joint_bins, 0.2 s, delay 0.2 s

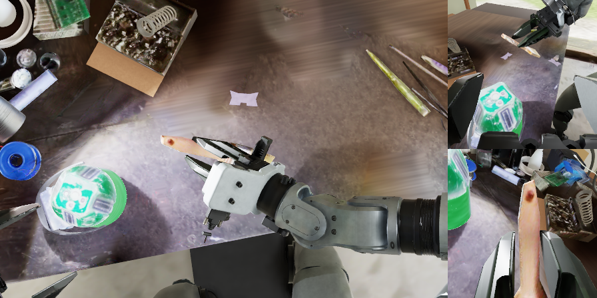R joints -49 -53 79 -25 35 5 -24, 241 16 115, 59 73 -35, 81 -53 26, 19. L joints 17 39 38 -17 -35 8 -90, 156 188 182, 36 -90 -23, -93 -37 1, 80. Camera 165 -24 859, 10 1 -100, -14 -99 -3

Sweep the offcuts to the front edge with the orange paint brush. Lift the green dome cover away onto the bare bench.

118 158 111 168 142 136 113 0 128 128 128 128 128 128 128 255
